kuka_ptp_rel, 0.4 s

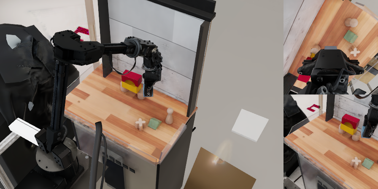R joints -10 19 12 2 60 47, 337 -69 90, 0 0 -100, -86 -51 0, 28. Camera -285 -423 843, 58 35 -74, 52 -85 0

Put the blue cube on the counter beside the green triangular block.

PTP_REL {A1 -0.35, A2 3.81, A3 2.44, A4 0.09, A5 -6.32, A6 14.65}
GRIP(17.5)
